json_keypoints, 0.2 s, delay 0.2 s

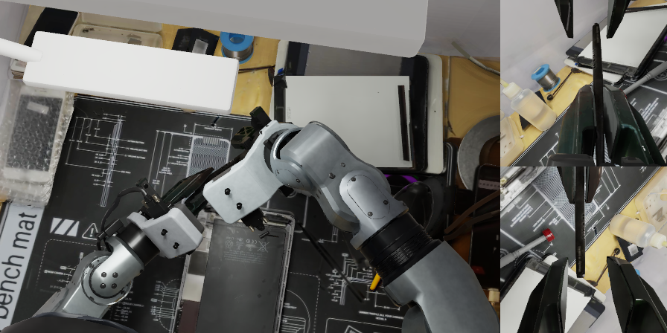R 337 -27 116, 24 43 -87, 54 69 49, 28. L 302 12 83, 83 -54 -16, -54 -69 -47, 7. Camera 121 -73 819, 27 5 -96, 19 -98 0
{"right": {"points": [309.0, -79.3, 220.1, 324.6, -43.9, 104.0, 350.3, -10.9, 127.4]}, "left": {"points": [202.8, 76.9, 102.5, 294.9, 3.1, 76.7, 309.3, 21.6, 89.3]}}

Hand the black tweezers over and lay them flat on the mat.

{"right": {"points": [307.4, -79.5, 219.3, 322.1, -45.4, 102.5, 349.0, -10.9, 126.6]}, "left": {"points": [203.1, 77.5, 102.5, 297.5, 6.6, 78.5, 308.2, 20.6, 88.0]}}
